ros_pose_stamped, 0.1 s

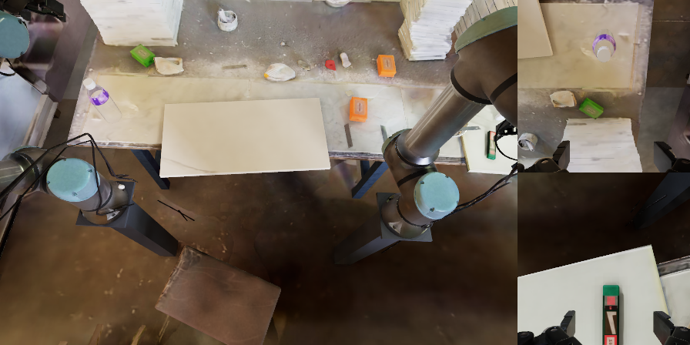R 246 -848 97, 0 1 -100, 26 96 1, 83. L 372 561 424, 48 0 -88, 0 100 0, 88. Camera -311 -25 1015, 41 1 -91, 4 -100 1
right_pose: {position: {x: 0.2465, y: -0.8482, z: 0.0968}, orientation: {x: -0.132, y: -0.991, z: -0.003, w: 0.001}}
right_gripper: {position: 0.0831}
left_pose: {position: {x: 0.3723, y: 0.5613, z: 0.4239}, orientation: {x: -0.002, y: 0.968, z: -0.001, w: 0.249}}
left_gripper: {position: 0.0876}

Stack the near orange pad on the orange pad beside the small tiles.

right_pose: {position: {x: 0.2481, y: -0.8476, z: 0.0984}, orientation: {x: -0.132, y: -0.991, z: -0.002, w: 0.000}}
right_gripper: {position: 0.0836}
